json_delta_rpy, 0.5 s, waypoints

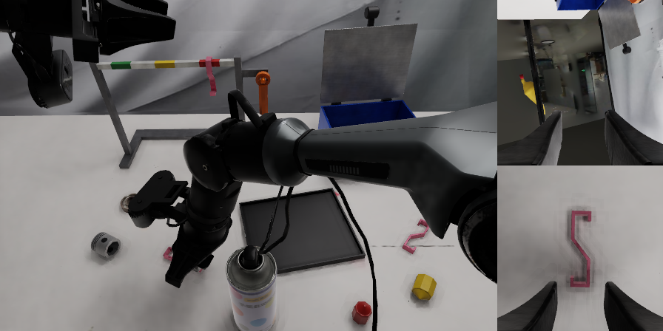R 295 87 45, 10 24 -97, 92 -38 0, 35. L 379 95 360, 35 -88 -30, 93 33 14, 33. Camera 16 -12 480, 73 4 -68, 1 -100 -5

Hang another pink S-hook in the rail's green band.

{"right": {"position": {"x": 0.2, "y": 3.7, "z": -19.4}, "rotation": {"roll": 0.4, "pitch": 0.2, "yaw": 0.1}}, "left": {"rotation": {"roll": 0.0, "pitch": -0.1, "yaw": 0.1}, "grip": 0.34}}
